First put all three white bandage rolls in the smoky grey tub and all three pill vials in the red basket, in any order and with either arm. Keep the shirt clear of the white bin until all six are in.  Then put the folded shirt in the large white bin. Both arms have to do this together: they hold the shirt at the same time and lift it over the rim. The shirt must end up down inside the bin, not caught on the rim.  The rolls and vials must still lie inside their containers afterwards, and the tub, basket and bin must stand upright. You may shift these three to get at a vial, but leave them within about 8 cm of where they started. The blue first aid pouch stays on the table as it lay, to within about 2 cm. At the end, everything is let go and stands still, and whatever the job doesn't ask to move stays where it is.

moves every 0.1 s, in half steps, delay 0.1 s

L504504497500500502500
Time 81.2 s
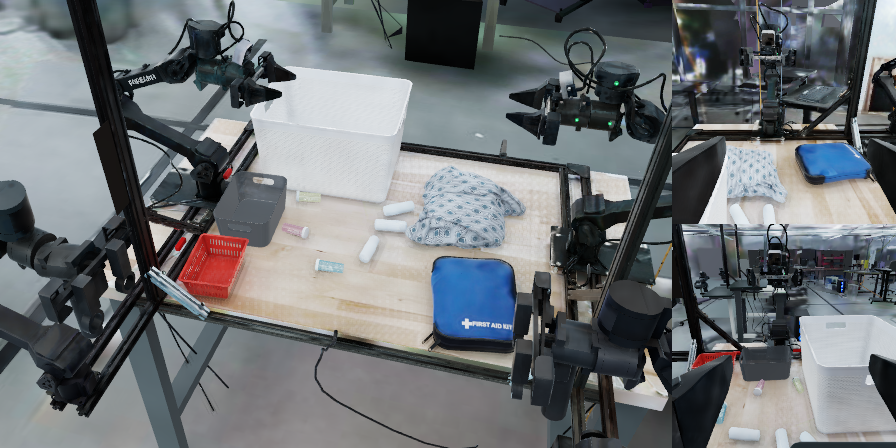C540 R589651533404509527527501596080 L482650553594506465466498406080

L511514494503502510500
L523530489505502520500
L532548482508504529500
L535562475511504537500
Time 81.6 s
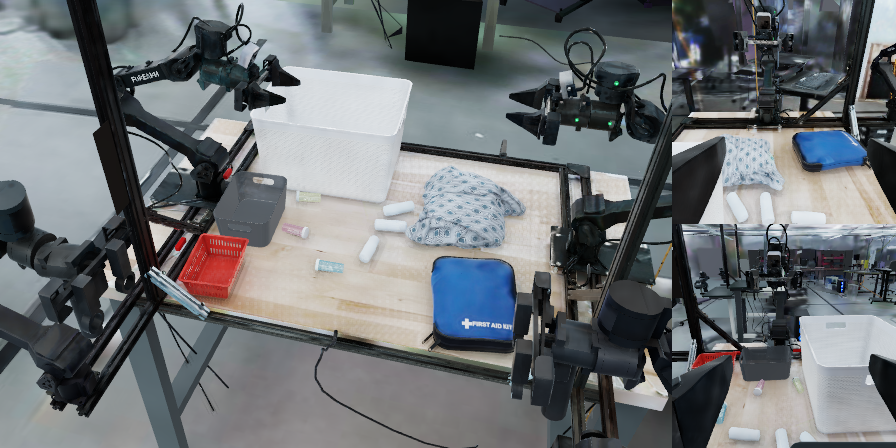C540 R589651533404509527527501596080 L486655551591518464464497407080

L539576475512504545500
L536588471515506550500
L532600469518506556500
L524608467520508560500
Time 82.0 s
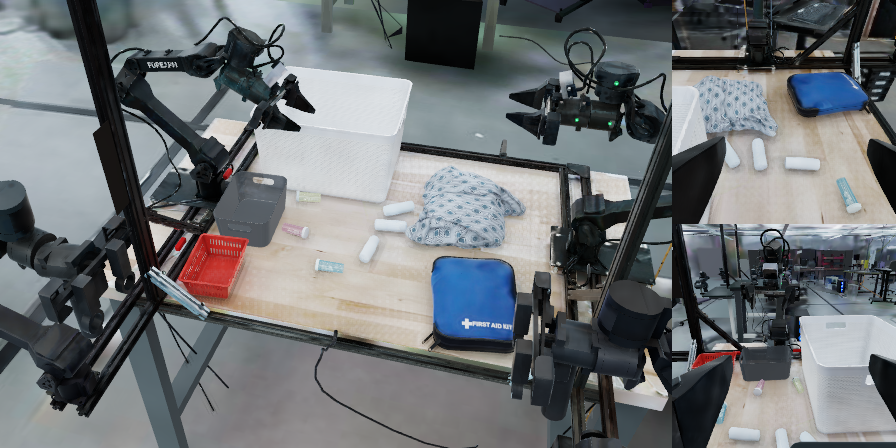C540 R589651533404509527527501596080 L493672545578551464462493408080

L516614470520506562500
L506614473523506564500
L497610476524506561500
L487606482524506561500
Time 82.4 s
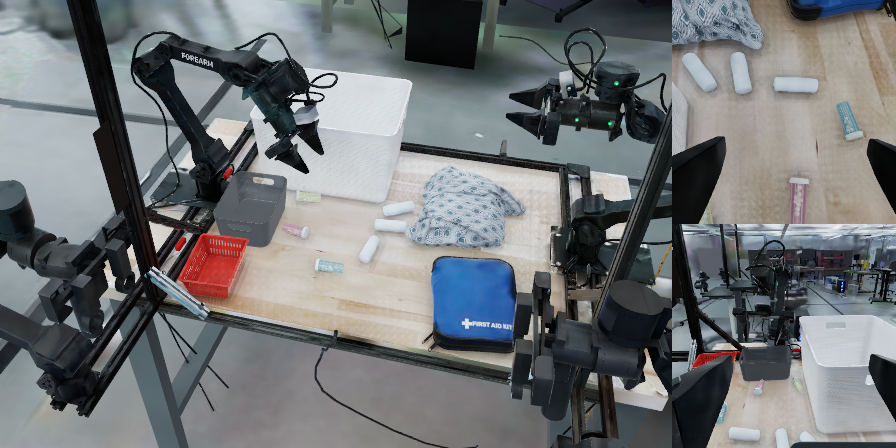C540 R589651533404509527527501596080 L496696539545585472462490408080

L478602487526506559500
L473592492526506555500
L469580494523504549500
L469568498522502545500
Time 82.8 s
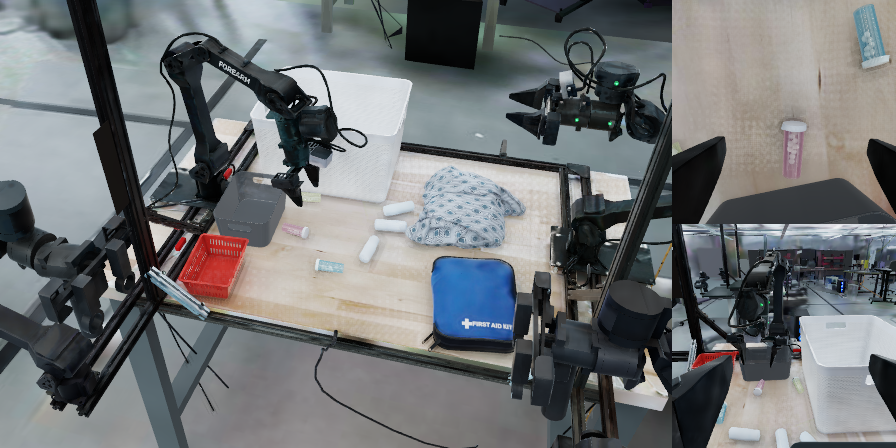C540 R589651533404509527527501596080 L492715537507599487462491408080

L472556500519504538500
L476544499516504530500
L482532500513502522500
L488518502508500515500
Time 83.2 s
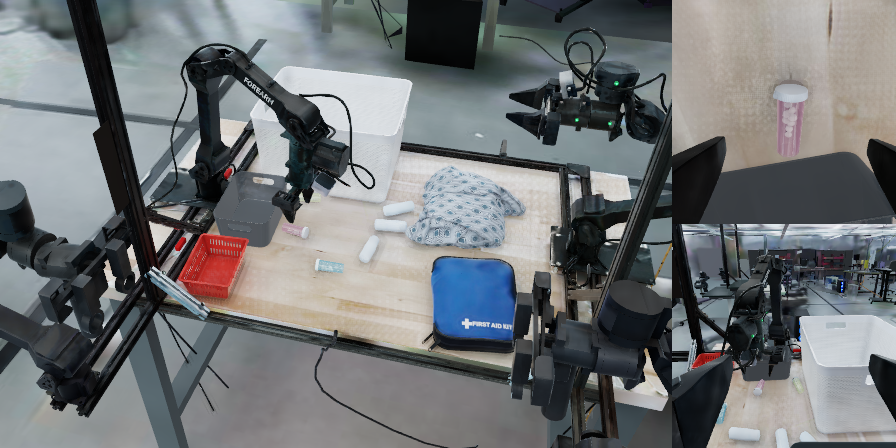C540 R589651533404509527527501596080 L487724536487599498462493408080

L496508503503500506500
hold
hold
hold
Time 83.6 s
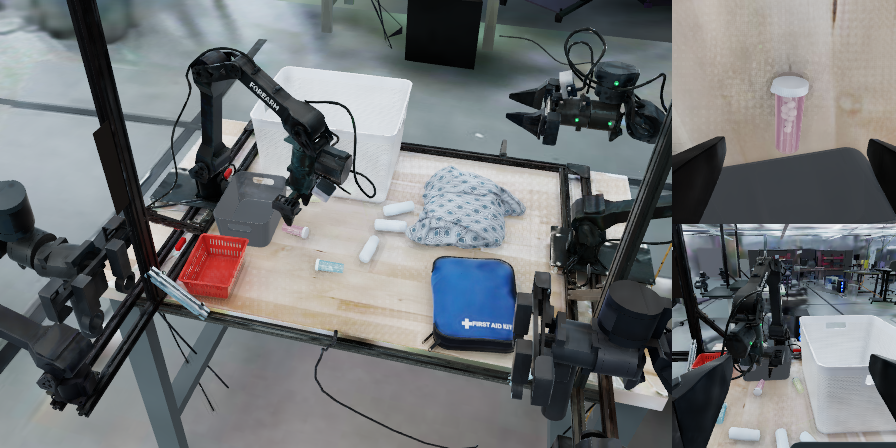C540 R589651533404509527527501596080 L487726536482598500462493408080

hold
L498520500
L499564504502502500500
L493596507
L491584509502504500500
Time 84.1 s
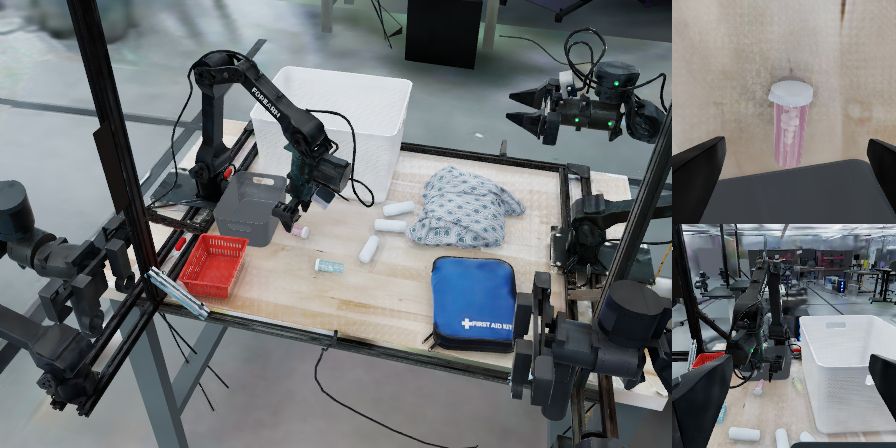C540 R589651533404509527527501596080 L486733537482598500462493408080

L495538505
L498508502
hold
hold
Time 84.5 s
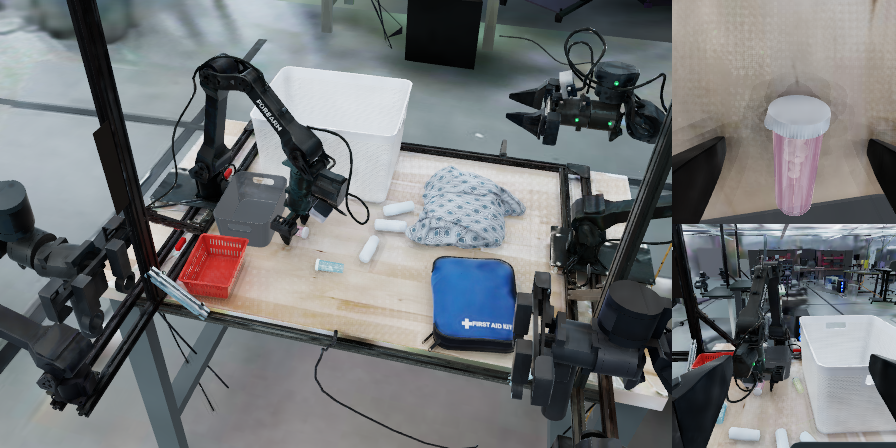C540 R589651533404509527527501596080 L485741537482598501460494408080

hold
hold
L500500500500500500460
L502500500500500500460
L502500500500500500460
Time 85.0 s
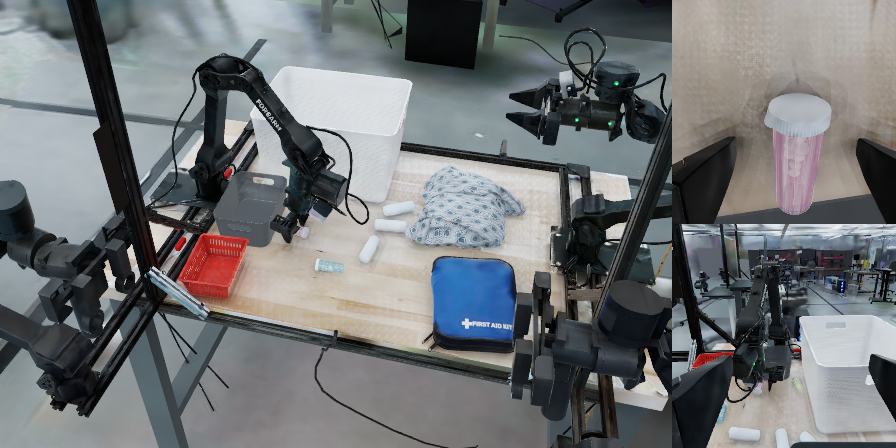C540 R589651533404509527527501596080 L485741537483598501460494408048

L500500500500500500460
L500500500500500500464
L500500500500500500479
L500500500500500500479
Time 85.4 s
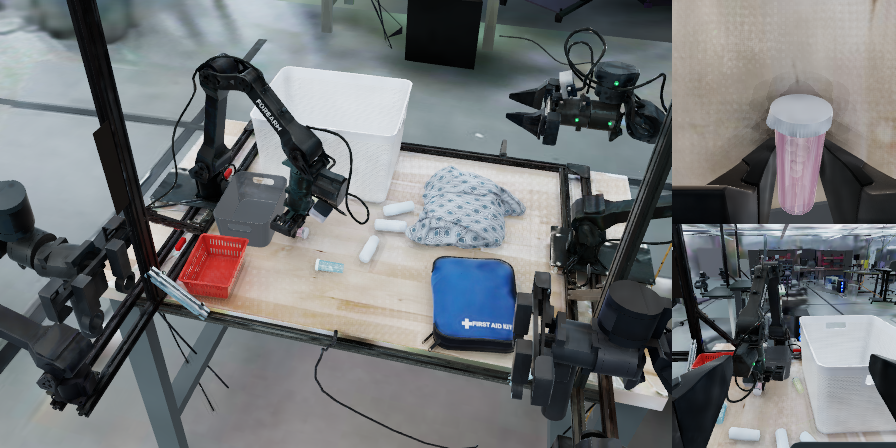C540 R589651533404509527527501596080 L485741537483598501460494408022

L500500500500500500479
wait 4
L498478484500498500490
L494458471500496500490
L489440445498486500490
L485432429498476500490
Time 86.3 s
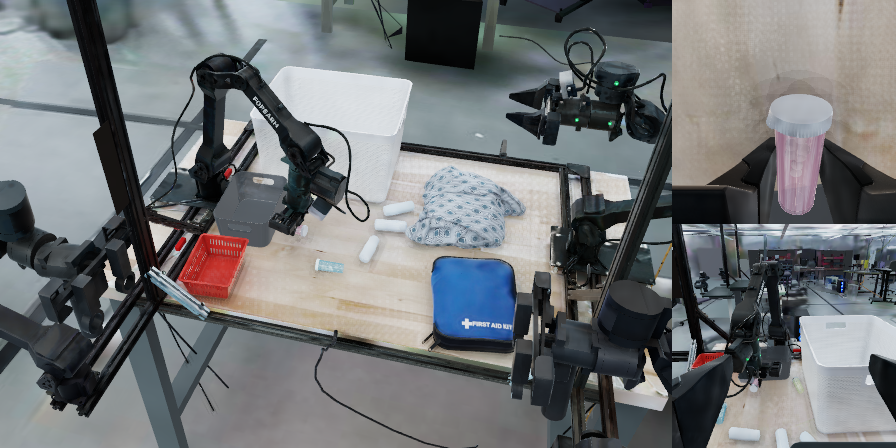C540 R589651533404509527527501596080 L484736534483598501462494408022

L481430418498472500490
L479432416498474500490
L479438422498472502490
L480442426498472502490
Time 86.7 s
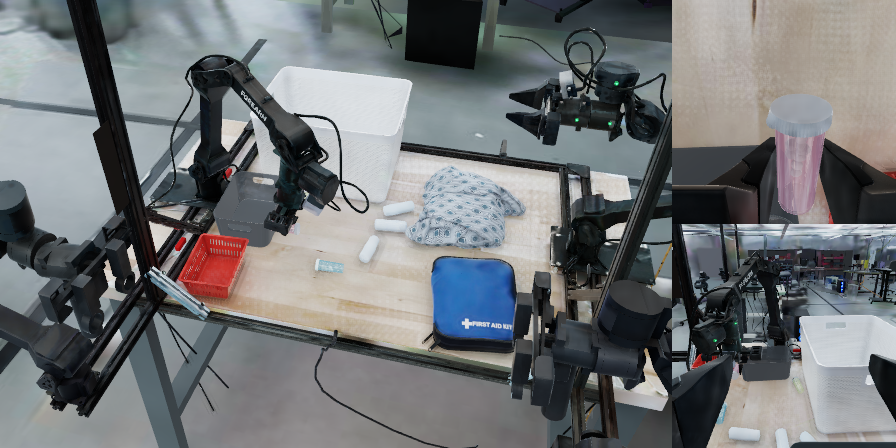C540 R589651533404509527527501596080 L480722518483598497479494402022

L488468457500484502490
L496490486
L502502502
hold
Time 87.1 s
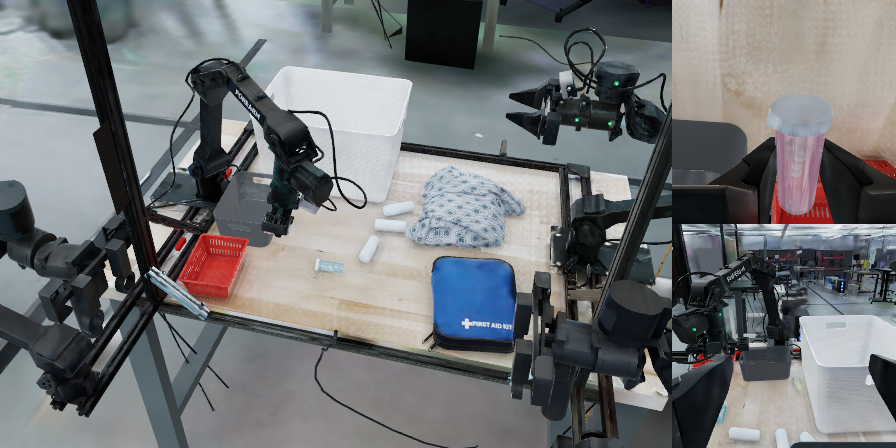C540 R589651533404509527527501596080 L479717511482598495489493401022

hold
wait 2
L489504493
L462510475
L423518456
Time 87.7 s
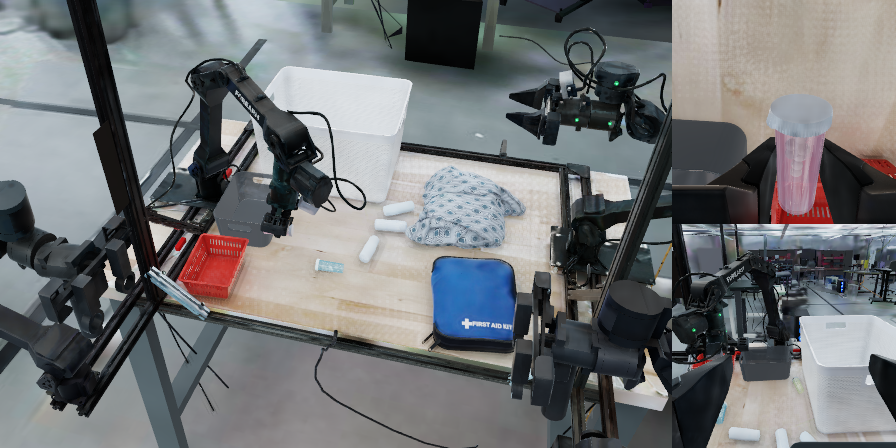C540 R589651533404509527527501596080 L476718509482598496489494401022

L392522448
L372528450
L366530461
L376526476
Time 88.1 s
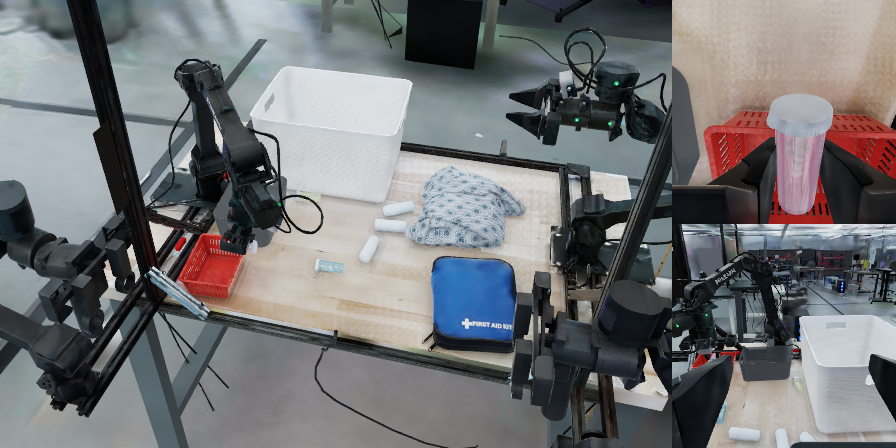C540 R589651533404509527527501596080 L452723499483598497488495401022

L398522491498500502490
L437514498
L474506499
L496500499
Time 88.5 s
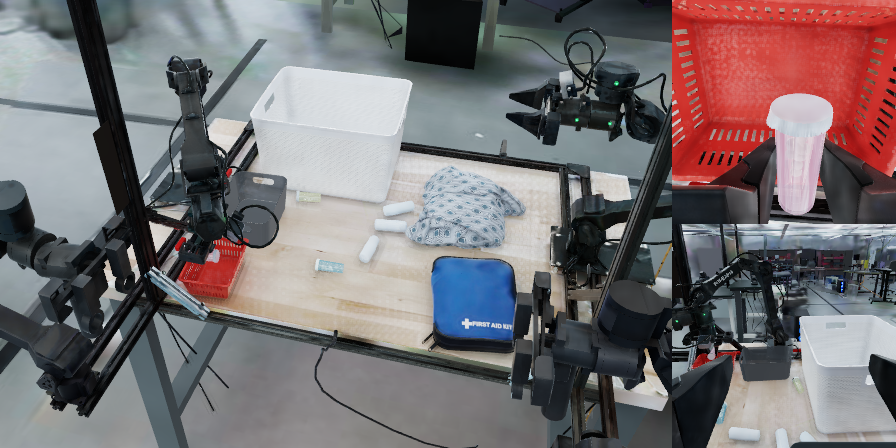C540 R589651533404509527527501596080 L438726498482598496489494401022

hold
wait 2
L505526489
L517578474
L519594473
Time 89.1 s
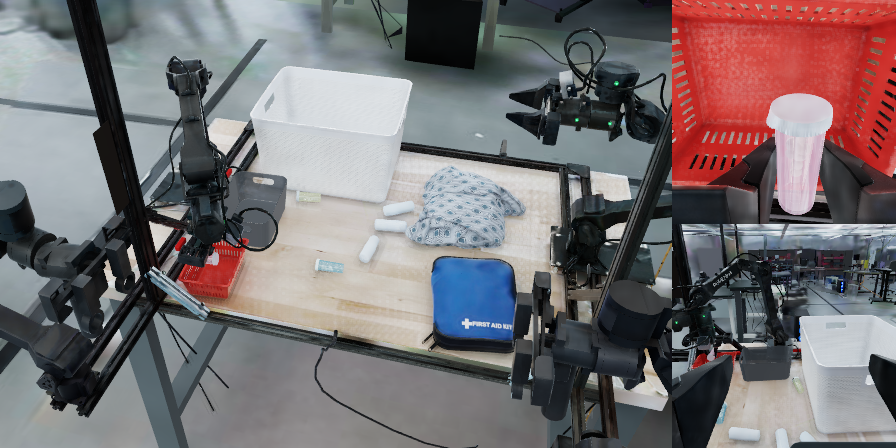C540 R589651533404509527527501596080 L438730496482598496489494401022

L510556487
L502514498
hold
hold
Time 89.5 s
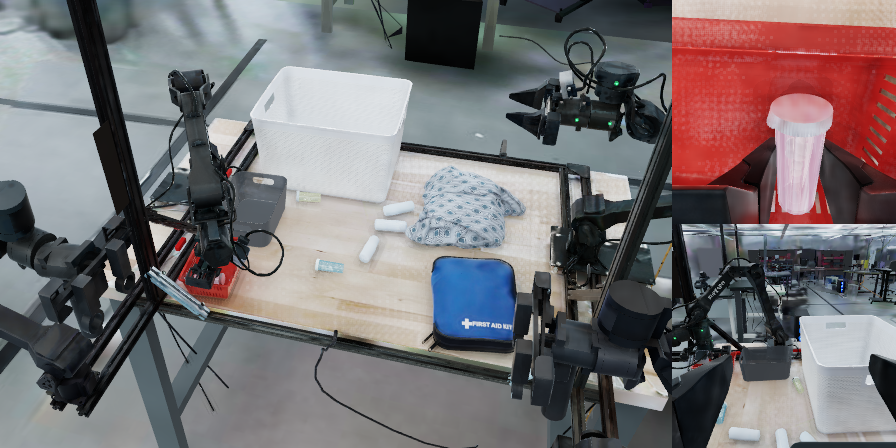C540 R589651533404509527527501596080 L440739494482598496489494401022

hold
hold
L500500500500500500522
L500500500500500500522
L500500500500500500518
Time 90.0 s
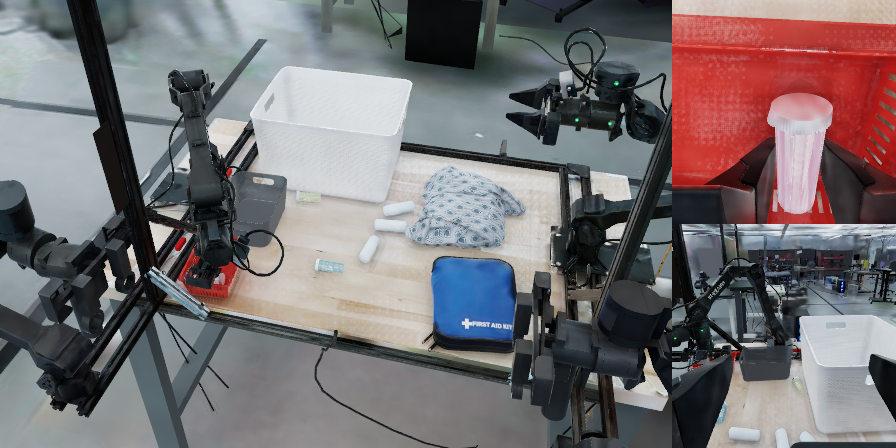C540 R589651533404509527527501596080 L440739494482598496489494401040

hold
hold
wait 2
L511480507
L522458515499500496500
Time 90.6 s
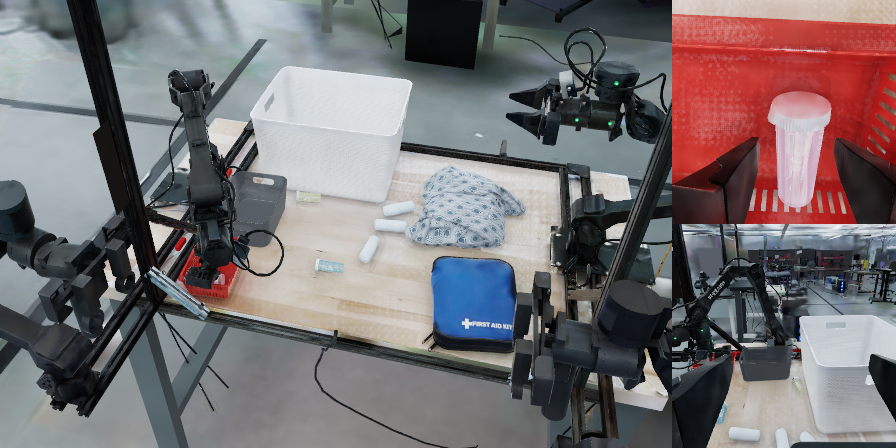C540 R589651533404509527527501596080 L441738494482598495489493401042

L544440530499500490500
L558436541498500484500
L562438544498500482500
L560444542498500482500
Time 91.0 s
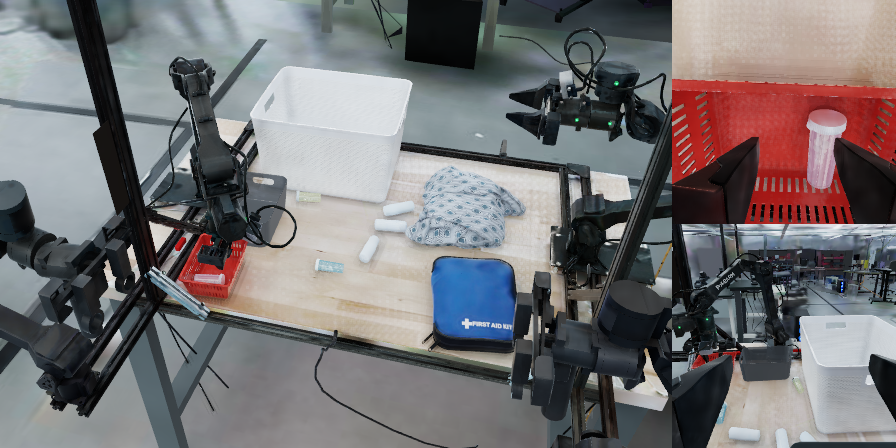C540 R589651533404509527527501596080 L449727500489599495489493401042

L536468525498500488500
L511488507
hold
hold
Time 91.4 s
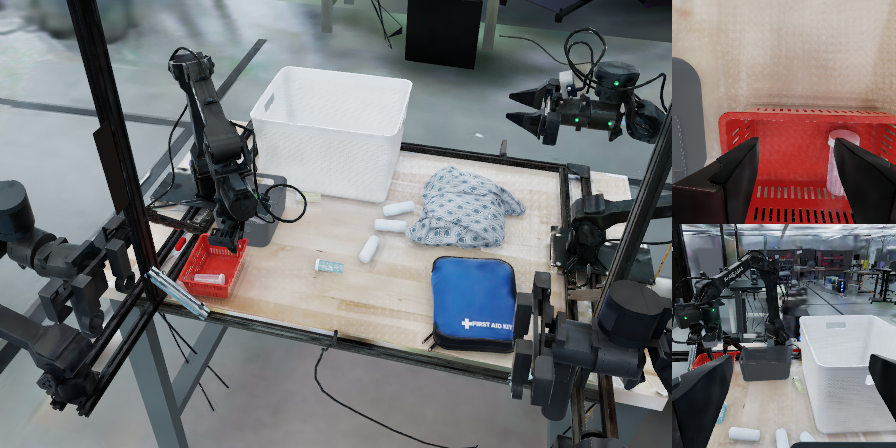C540 R589651533404509527527501596080 L455721505496600494487493401042

hold
L521502493
L574506480
L640514475
L690526487502502498500
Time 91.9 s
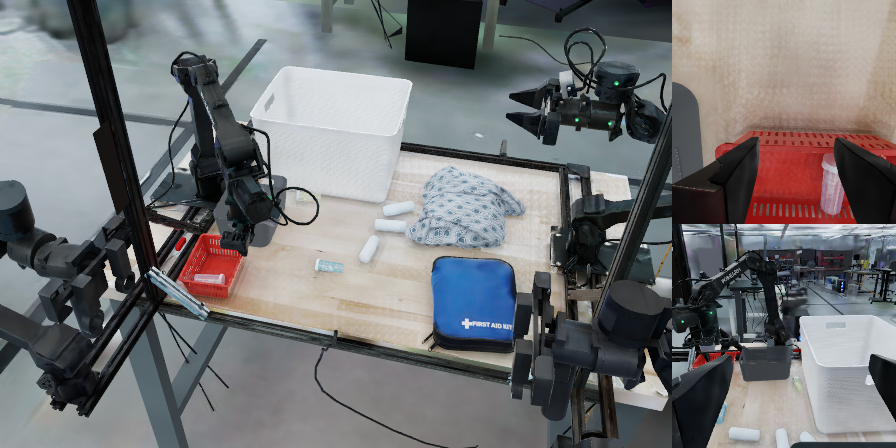C540 R589651533404509527527501596080 L469723502496600494488493401042

L705536511
L682540532
L620532534
L549514516
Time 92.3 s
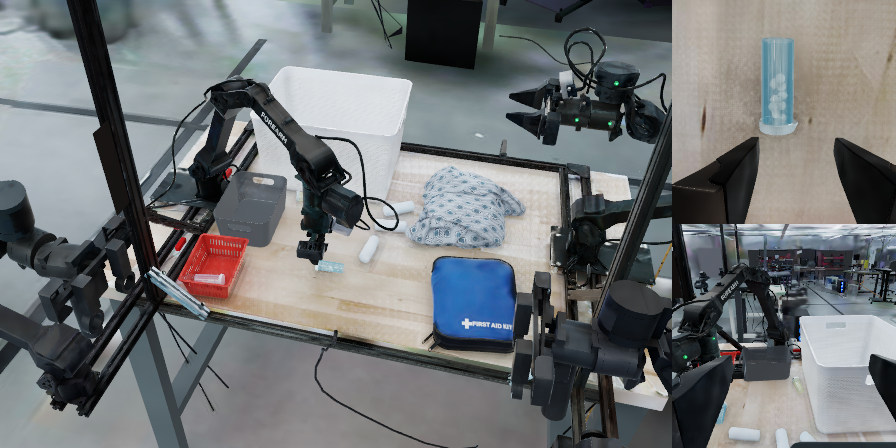C540 R589651533404509527527501596080 L504731507496600494487493401042

L508502501
L500500498
hold
hold
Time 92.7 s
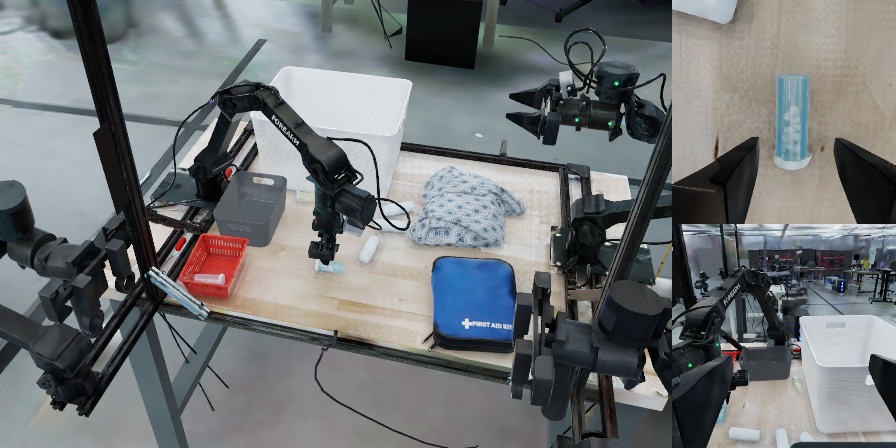C540 R589651533404509527527501596080 L505731507496600494487493401042

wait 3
L502520500
L504556499
L502568502500498500500
L500540502
L500508500
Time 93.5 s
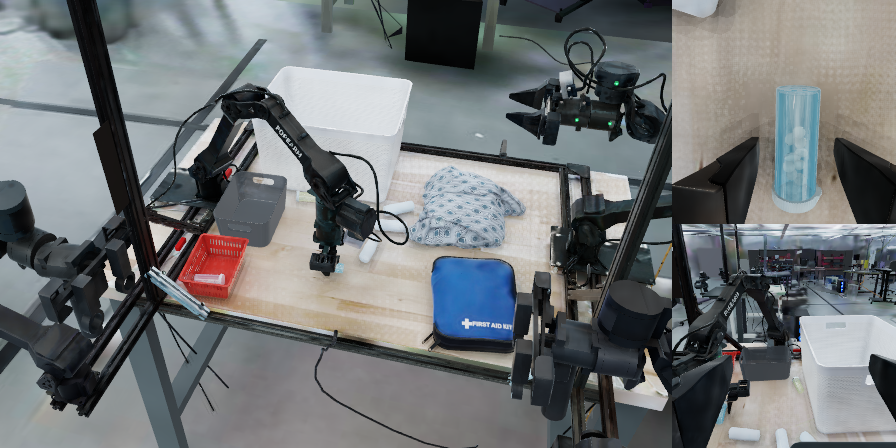C540 R589651533404509527527501596080 L505741507496600493487493401042

hold
hold
hold
hold
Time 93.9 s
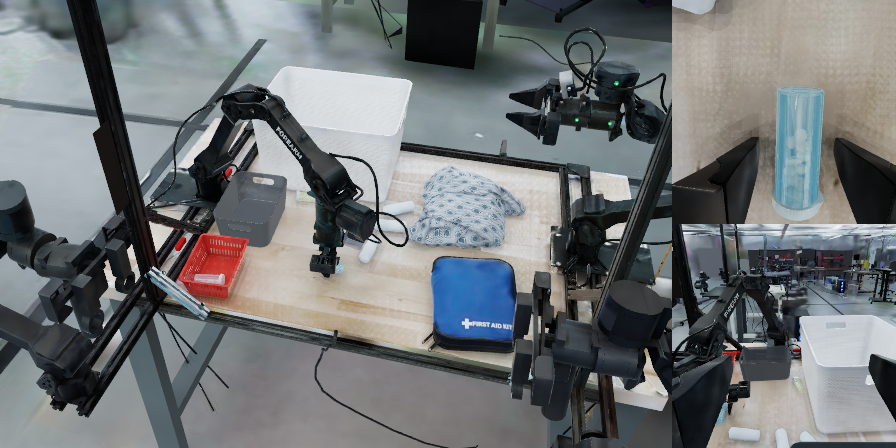C540 R589651533404509527527501596080 L505741507496600494488493401042

L500500500500500500460
L500500500500500500460
L500500500500500500471
L500500500500500500479
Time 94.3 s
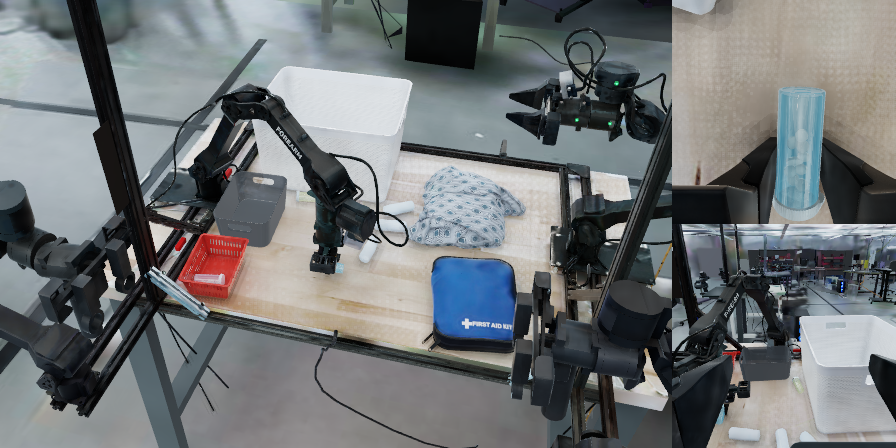C540 R589651533404509527527501596080 L505741507496600494488493401022

L500500500500500500479
L500500500500500500479
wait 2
L488482502
L478462503502500500490
L454446504508500499490
L438442504514500498490
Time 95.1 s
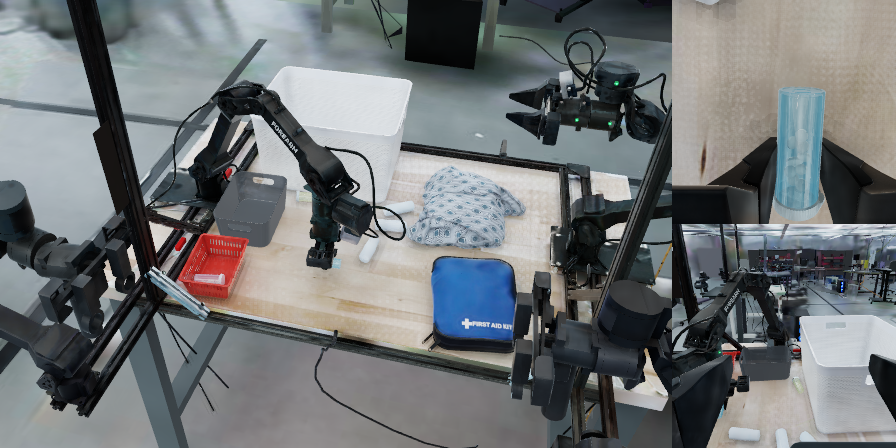C540 R589651533404509527527501596080 L501734507496600495488495401022

L432446505516502498490
L434452507516502500490
L462472505510500499490
L488492504
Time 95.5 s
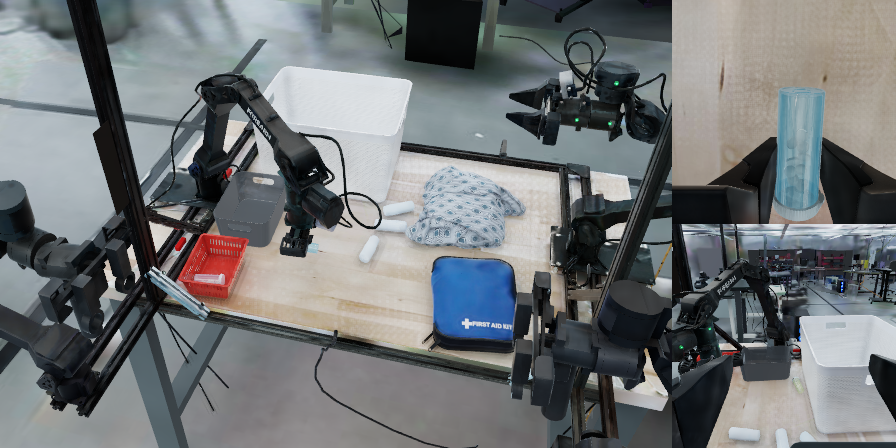C540 R589651533404509527527501596080 L489724507497600506487505401022

hold
hold
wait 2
L486498498
L446498489
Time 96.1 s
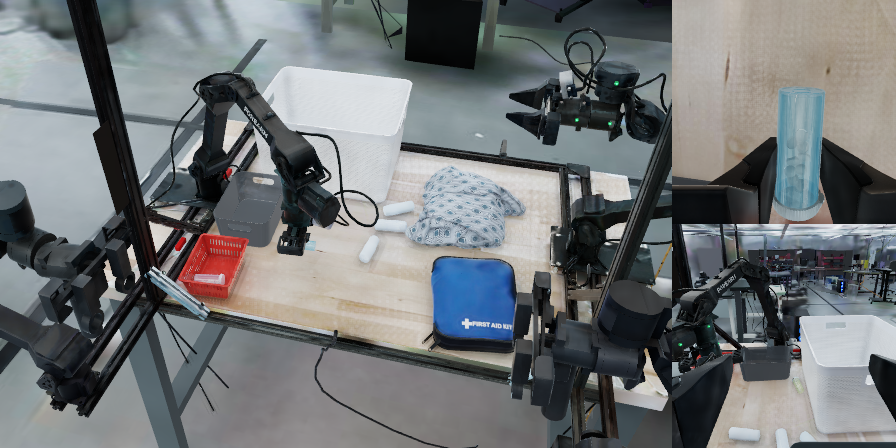C540 R589651533404509527527501596080 L489724508498600506487505401022

L399496485
L360500493500500502490
L344502509
L348506526
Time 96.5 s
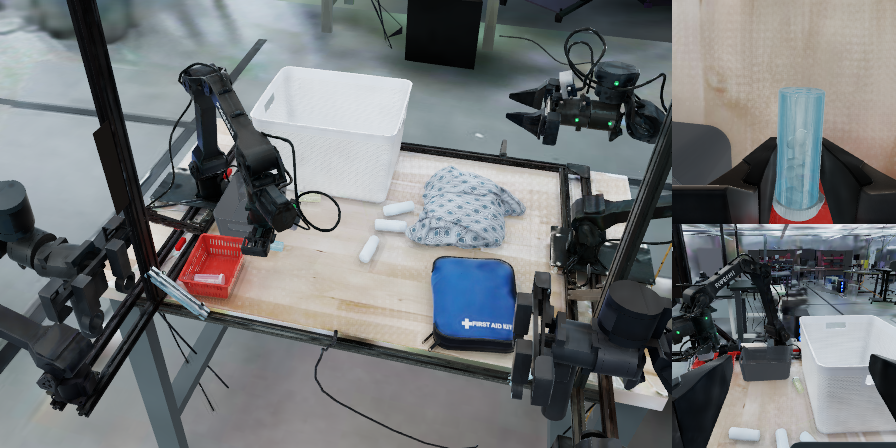C540 R589651533404509527527501596080 L464723506498600506486506401022

L368510538
L398512540500500502490
L439510528
L478504513
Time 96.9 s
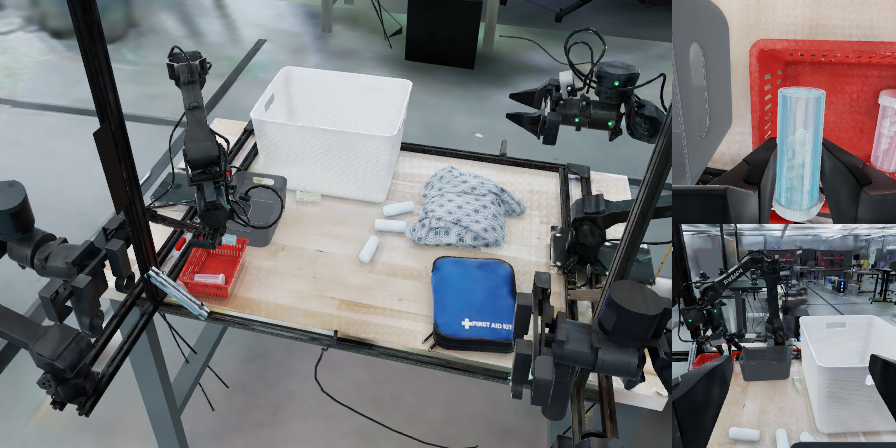C540 R589651533404509527527501596080 L442725513497600506486506401022

L497500504
hold
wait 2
L501518492
L501556478
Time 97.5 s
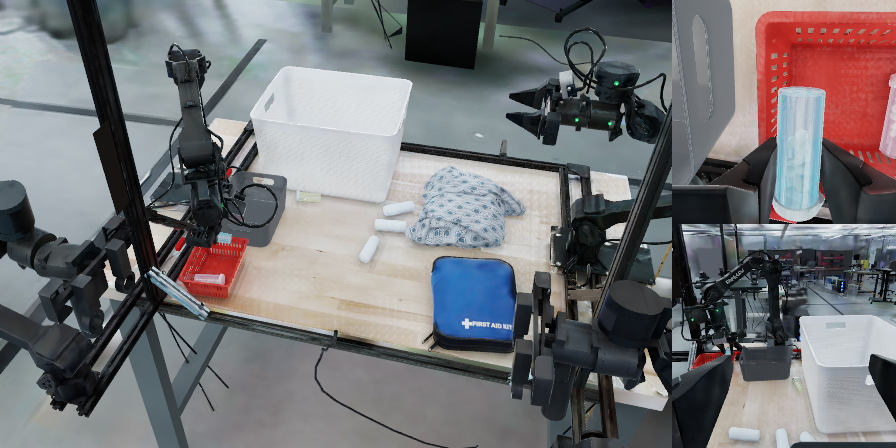C540 R589651533404509527527501596080 L442726513497600506486506401022

L498586472
L499574478
L499536492
L500508498
